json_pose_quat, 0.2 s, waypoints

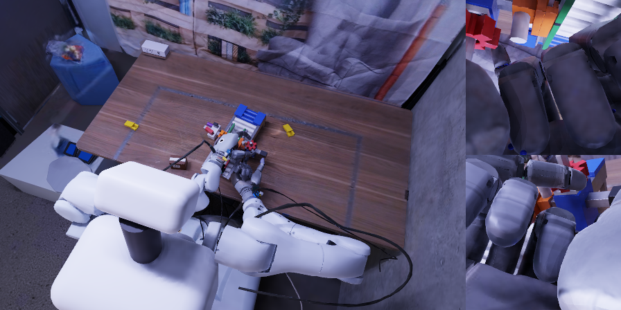R 462 -99 119, 96 2 29, -13 -87 48, 65, tips -59 -126 242, -54 -204 242, -19 -136 143, 4 -133 146, 21 -137 140. L 512 -65 124, 41 -47 -79, 83 56 10, 54, tips -87 134 218, -87 200 218, -35 142 113, -14 142 110, 7 145 107. Camera -170 -242 1221, 48 18 -86, 34 -94 0
{"right": {"position": [0.462, -0.099, 0.119], "rotation": [0.200, 0.574, 0.161, 0.778], "gripper": 0.065, "thumb": [-0.059, -0.126, 0.242], "index": [-0.054, -0.204, 0.242], "middle": [-0.019, -0.136, 0.143], "ring": [0.004, -0.133, 0.146], "little": [0.021, -0.137, 0.140]}, "left": {"position": [0.512, -0.065, 0.124], "rotation": [0.307, 0.457, 0.827, -0.112], "gripper": 0.054, "thumb": [-0.087, 0.134, 0.218], "index": [-0.087, 0.200, 0.218], "middle": [-0.035, 0.142, 0.113], "ring": [-0.014, 0.142, 0.110], "little": [0.007, 0.145, 0.107]}}

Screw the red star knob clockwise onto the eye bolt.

{"right": {"rotation": [0.202, 0.574, 0.162, 0.777], "gripper": 0.066, "thumb": [-0.059, -0.127, 0.242], "index": [-0.054, -0.203, 0.242], "middle": [-0.019, -0.135, 0.144]}, "left": {"position": [0.514, -0.068, 0.125], "rotation": [0.305, 0.460, 0.827, -0.109], "gripper": 0.000, "thumb": [-0.082, 0.144, 0.216], "index": [-0.083, 0.190, 0.217], "middle": [-0.035, 0.142, 0.114]}}
